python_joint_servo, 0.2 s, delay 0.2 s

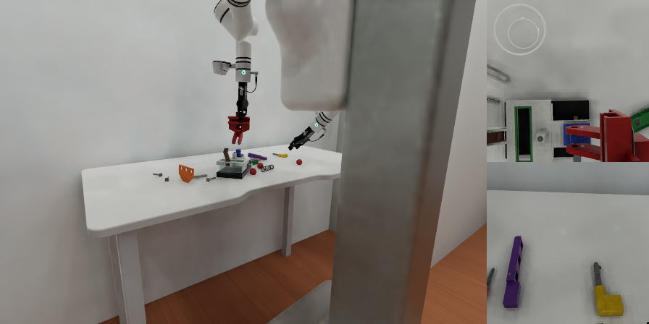R joints -13 98 -118 -95 4 25 33, 355 -303 61, 71 4 -71, 6 -100 0, 41. L joints -96 -116 -85 -33 -45 97 95, 372 -13 200, 1 1 -100, 62 -79 -1, 23. Camera -428 576 273, 78 -58 -24, -60 -80 0
right.servo_j([-0.227, 1.711, -2.055, -1.655, 0.075, 0.436, 0.574])
right.gripper.move(0.041)
left.servo_j([-1.674, -2.028, -1.489, -0.571, -0.789, 1.691, 1.663])
left.gripper.move(0.023)

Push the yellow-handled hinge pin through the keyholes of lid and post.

right.gripper.move(0.042)
left.servo_j([-1.690, -2.036, -1.450, -0.529, -0.831, 1.651, 1.655])
left.gripper.move(0.010)
